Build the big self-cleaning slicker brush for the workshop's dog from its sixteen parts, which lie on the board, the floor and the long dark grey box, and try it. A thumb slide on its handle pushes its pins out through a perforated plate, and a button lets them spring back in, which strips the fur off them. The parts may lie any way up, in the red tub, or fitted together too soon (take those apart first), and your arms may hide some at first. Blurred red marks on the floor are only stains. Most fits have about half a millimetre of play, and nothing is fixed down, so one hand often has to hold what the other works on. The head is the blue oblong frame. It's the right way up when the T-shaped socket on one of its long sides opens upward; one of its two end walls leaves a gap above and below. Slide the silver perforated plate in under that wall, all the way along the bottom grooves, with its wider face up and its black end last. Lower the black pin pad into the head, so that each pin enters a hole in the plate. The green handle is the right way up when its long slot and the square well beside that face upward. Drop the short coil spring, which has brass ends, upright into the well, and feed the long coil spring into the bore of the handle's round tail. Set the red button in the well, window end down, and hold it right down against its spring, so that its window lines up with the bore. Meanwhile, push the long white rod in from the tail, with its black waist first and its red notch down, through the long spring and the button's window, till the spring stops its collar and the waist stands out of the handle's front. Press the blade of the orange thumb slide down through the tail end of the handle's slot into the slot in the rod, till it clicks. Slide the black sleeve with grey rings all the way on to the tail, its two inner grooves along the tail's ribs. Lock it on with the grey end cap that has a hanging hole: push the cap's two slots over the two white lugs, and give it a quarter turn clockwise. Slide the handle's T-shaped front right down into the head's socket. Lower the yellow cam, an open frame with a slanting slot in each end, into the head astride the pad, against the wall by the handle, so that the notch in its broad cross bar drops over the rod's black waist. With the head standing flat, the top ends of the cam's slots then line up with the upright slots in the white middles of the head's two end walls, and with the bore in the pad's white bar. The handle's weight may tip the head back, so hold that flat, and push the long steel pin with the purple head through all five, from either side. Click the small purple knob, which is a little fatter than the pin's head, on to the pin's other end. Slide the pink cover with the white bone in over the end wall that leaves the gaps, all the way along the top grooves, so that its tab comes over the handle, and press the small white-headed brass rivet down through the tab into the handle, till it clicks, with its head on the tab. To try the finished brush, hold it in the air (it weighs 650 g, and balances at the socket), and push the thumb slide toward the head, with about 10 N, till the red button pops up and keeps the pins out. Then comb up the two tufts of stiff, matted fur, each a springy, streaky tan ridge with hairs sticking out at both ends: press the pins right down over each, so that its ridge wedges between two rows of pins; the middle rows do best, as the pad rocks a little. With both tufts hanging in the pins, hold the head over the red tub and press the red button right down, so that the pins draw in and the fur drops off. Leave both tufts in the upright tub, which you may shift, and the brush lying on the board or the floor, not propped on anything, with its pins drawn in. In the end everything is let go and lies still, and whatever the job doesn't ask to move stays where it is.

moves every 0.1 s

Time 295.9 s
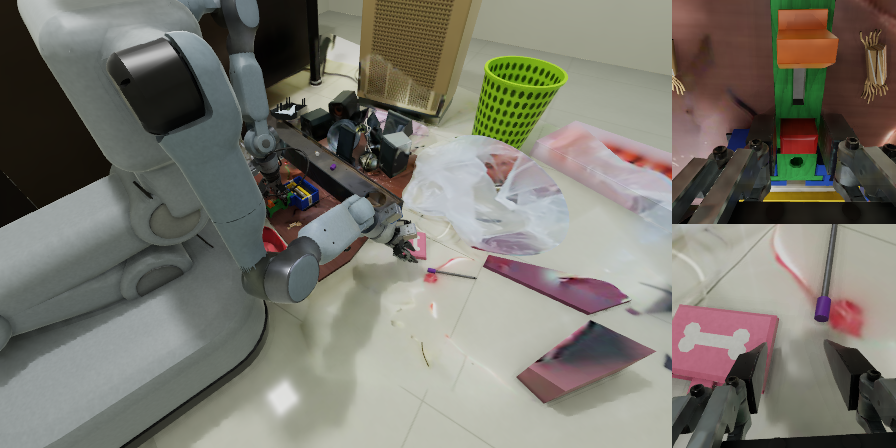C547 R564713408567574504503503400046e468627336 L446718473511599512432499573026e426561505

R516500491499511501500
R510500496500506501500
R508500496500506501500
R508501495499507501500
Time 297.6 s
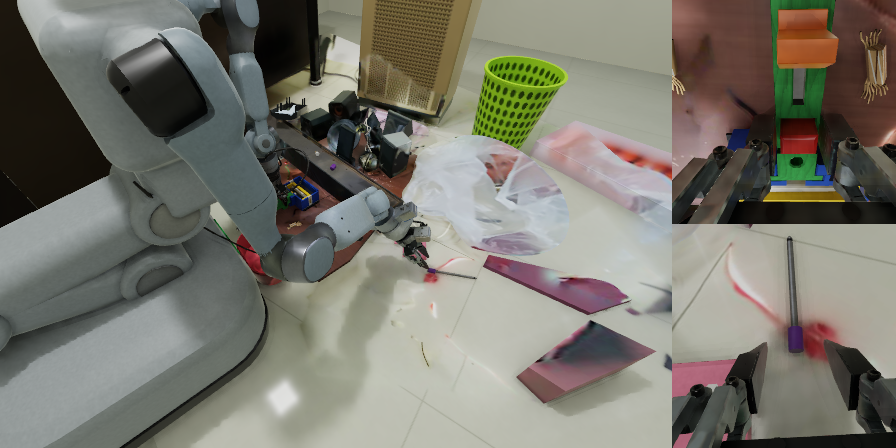C547 R572714403565575488482500402044e475627346 L446718473511599512432499573026e426561505

R505515499500500500491
R503515498500500500494
R504512499
R504510500
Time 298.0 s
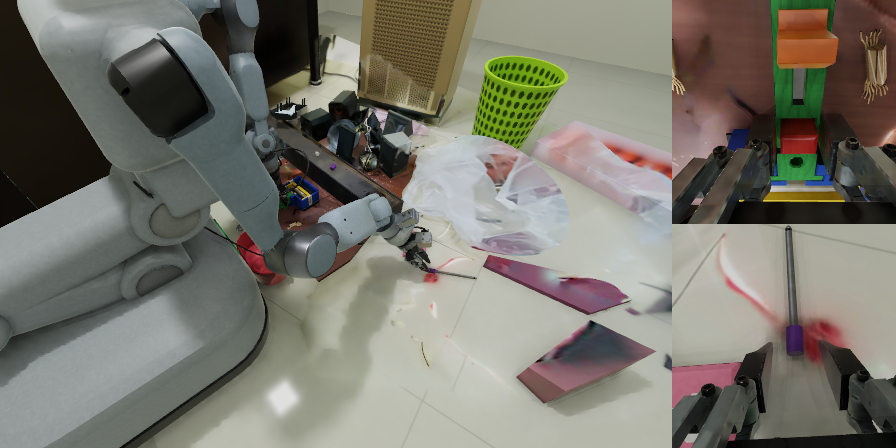C547 R574719402565575488482500402037e476626349 L446718473511599512432499573026e426561505

R504508500
R503505500e508497503
R503505500e509496502
R506504499
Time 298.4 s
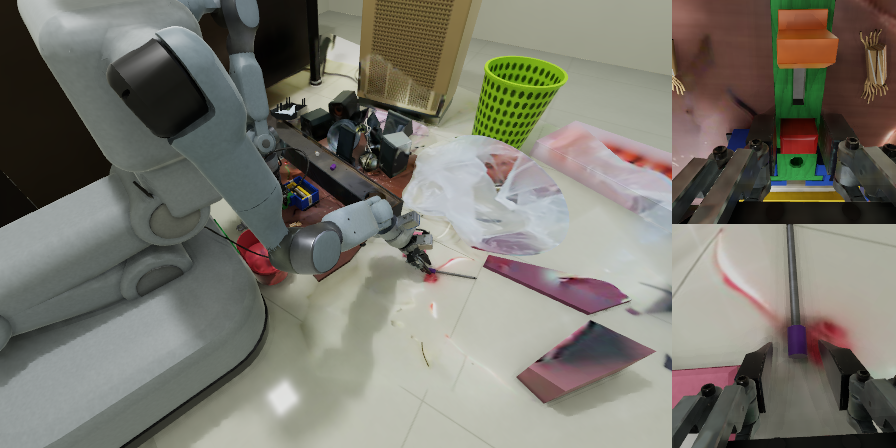C547 R575721402565575488482500402037e478626350 L446718473511599512432499573026e426561505

R505505499
R504505499
R502503501
hold
